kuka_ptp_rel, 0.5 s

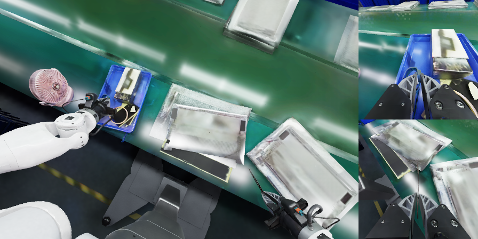R joints -136 -50 127 -127 -1 33 69, 247 -302 96, 32 42 -85, 79 -61 0, 4. L joints -14 14 59 -118 -84 -1 36, 330 452 58, 68 26 -68, 29 -96 -7, 5. Camera 221 33 723, 24 12 -96, 42 -91 0

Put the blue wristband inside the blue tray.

R: GRIP(0.0)
L: PTP_REL {A1 -5.08, A2 2.94, A3 6.11, A4 -0.25, A5 0.49, A6 -0.39, A7 -1.77}
L: GRIP(0.0)
